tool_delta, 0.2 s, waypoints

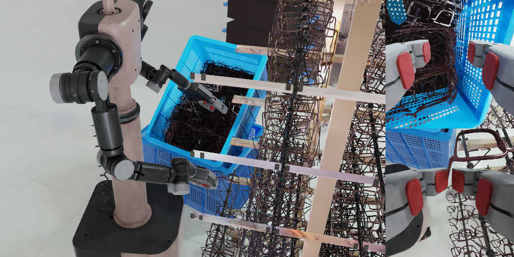R 70 1276 1425, 29 77 57, 92 -5 -40, 10. L 137 1175 1892, 62 72 32, 66 -25 -71, 74. Camera 1821, 0 56 83, 100 0 0

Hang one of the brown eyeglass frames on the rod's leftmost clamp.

R500500504499500500499 L501500507500500500499
